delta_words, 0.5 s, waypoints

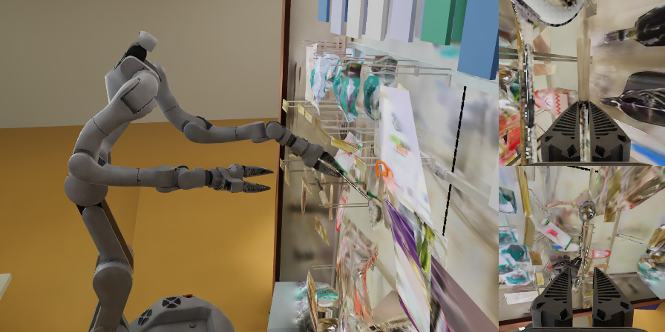R 70 674 1693, 89 19 42, -17 98 -10, 55. L 382 726 1910, 84 54 -5, 55 -83 10, 21. Base. Camera 816, 0 34 94, 100 0 0

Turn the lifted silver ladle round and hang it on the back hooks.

R right 23 up 2 away 3 cw 1 tipleft 2 open 1 L left 71 up 40 near 15 cw 3 tipright 10 close 21 B500500500
